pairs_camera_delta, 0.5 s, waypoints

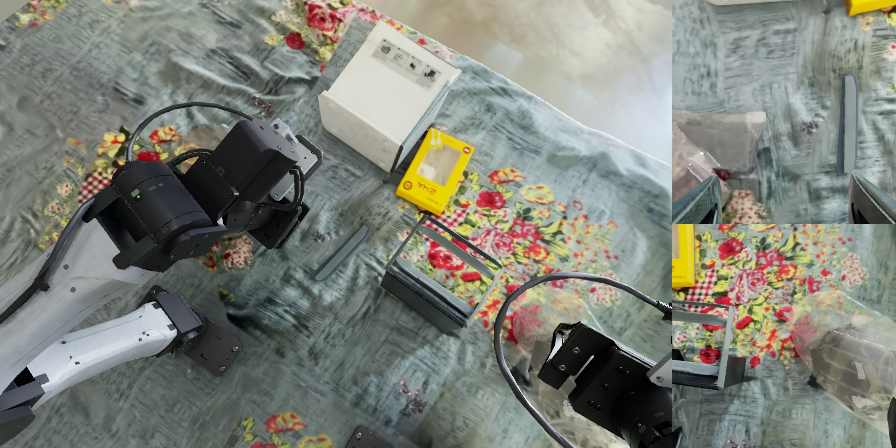R 280 138 411, 24 -20 95, 87 48 -12, 98. L -75 -34 567, 28 -12 95, 77 62 -15, 61. Camera 751, 0 -24 -97

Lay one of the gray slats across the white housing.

L: position x=+60 y=+92 z=+86 rotation rx=+0.3 ry=+0.9 rz=+2.4 grip=-10
